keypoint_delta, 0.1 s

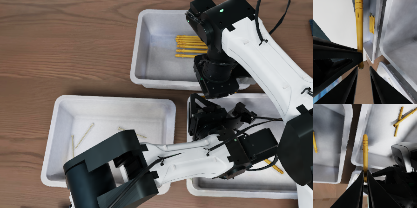R 55 712 313, -13 98 -15, 29 -11 -95, 7. L 19 716 298, -33 29 90, -13 93 -35, 25. Camera 873, -9 92 38, 100 10 0

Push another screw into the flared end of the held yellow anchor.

R499501498501499496498500506 L502498500501496503499504499
